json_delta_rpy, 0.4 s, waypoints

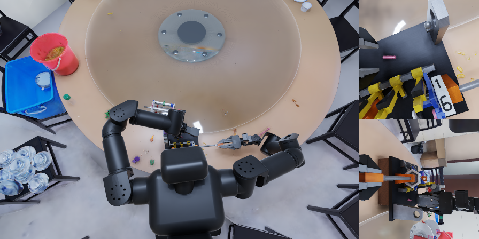R 219 -253 112, -1 97 -25, 100 1 0, 14. L 311 6 111, 0 0 -100, -94 34 0, 33. Camera 10 4 1258, 33 -1 -94, -9 -100 -2

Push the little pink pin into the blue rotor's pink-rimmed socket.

{"right": {"position": {"x": 0.0, "y": 0.2, "z": 0.2}, "grip": 0.00}, "left": {"position": {"x": 0.9, "y": -1.1, "z": -3.1}, "rotation": {"roll": -0.1, "pitch": -0.1, "yaw": 0.0}}}
